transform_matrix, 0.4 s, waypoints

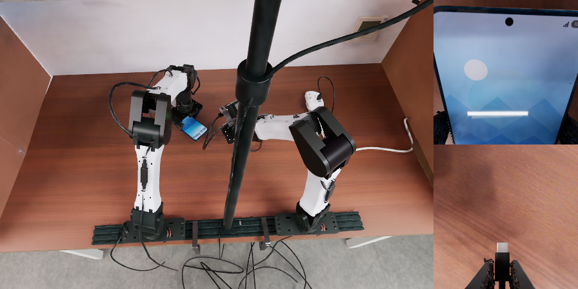R 360 -20 62, 51 28 -82, 50 -87 2, 9. L 412 149 58, -5 3 -100, 73 -68 -6, 76. Camera -174 41 881, 50 -1 -87, -4 -100 -1
right matrix: 0.702 0.500 0.507 0.360 0.416 -0.866 0.279 -0.020 0.579 0.015 -0.815 0.062; gripper: 0.009
left matrix: 0.680 0.732 -0.045 0.412 0.733 -0.679 0.035 0.149 -0.005 -0.057 -0.998 0.058; gripper: 0.076

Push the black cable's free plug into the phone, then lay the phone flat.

right matrix: 0.507 0.765 0.398 0.334 0.596 -0.644 0.479 0.012 0.623 -0.006 -0.782 0.074; gripper: 0.000
left matrix: 0.591 0.806 -0.021 0.424 0.806 -0.592 -0.012 0.139 -0.022 -0.010 -1.000 0.064; gripper: 0.063
